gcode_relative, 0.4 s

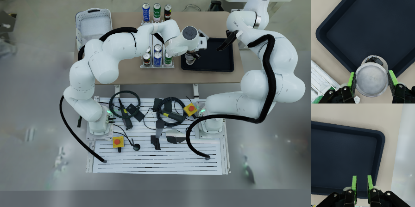R 438 -504 153, 0 0 -100, 8 -100 0, 19. L 361 -242 105, 21 -22 -95, -71 -70 0, 65. Camera -242 6 1151, 24 0 -97, -1 -100 0

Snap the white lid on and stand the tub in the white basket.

T1 G91 G1 X0.0 Y0.0 Z0.0 A0.0 B0.0 C0.0 S19.4
T2 G91 G1 X-11.3 Y4.1 Z-1.9 A0.0 B0.0 C0.0 S24.5
